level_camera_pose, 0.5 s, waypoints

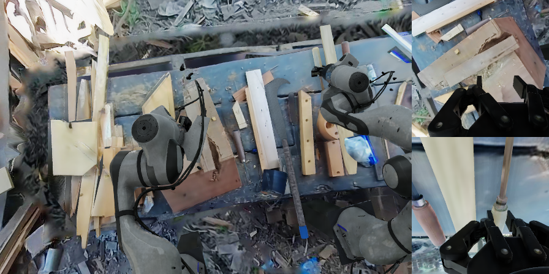R 497 1401 386, -7 92 40, -99 -1 -15, 29. L -65 1079 51, 24 97 -4, -23 1 -97, 60. Camera 1424, 0 100 6, 100 0 0
R624850346493592540401499485029 L484770263524597496477501403060

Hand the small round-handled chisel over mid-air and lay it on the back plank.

R624851346493591540401500484005 L484770263523597496477501403060
